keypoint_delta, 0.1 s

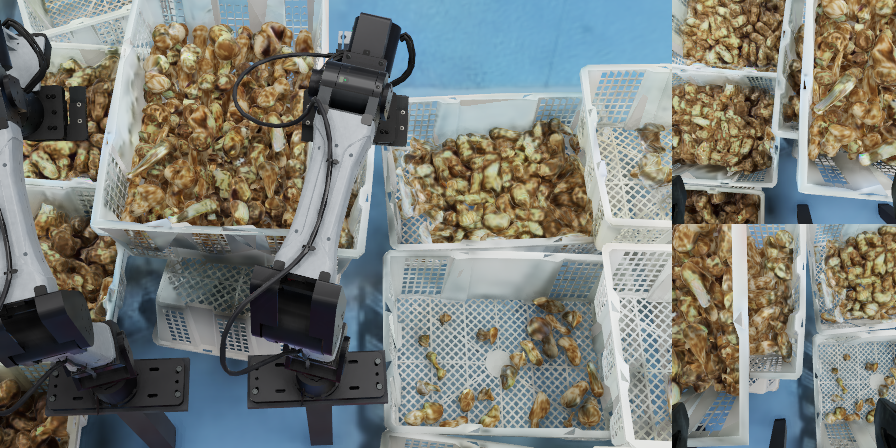R 24 970 634, -2 90 43, 100 4 -4, 90. L -385 925 613, -3 87 49, 100 1 5, 98. Camera 1627, 0 90 44, 100 0 0

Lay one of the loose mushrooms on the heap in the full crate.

R518527492504496505491504495
